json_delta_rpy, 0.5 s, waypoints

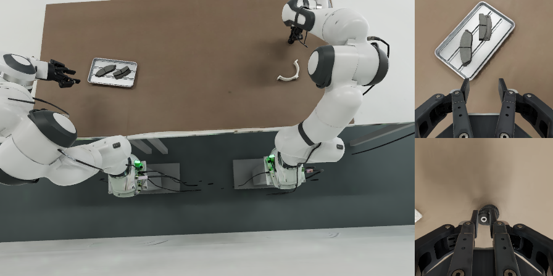R 606 -486 45, -2 1 -100, 100 4 -2, 19. L 388 571 148, 24 -44 -86, -88 -47 0, 50. Camera -177 -17 1162, 24 0 -97, -5 -100 -1

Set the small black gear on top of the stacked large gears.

{"right": {"position": {"x": 5.6, "y": -2.1, "z": -6.4}, "rotation": {"roll": -0.2, "pitch": -0.4, "yaw": 1.6}, "grip": 0.00}}
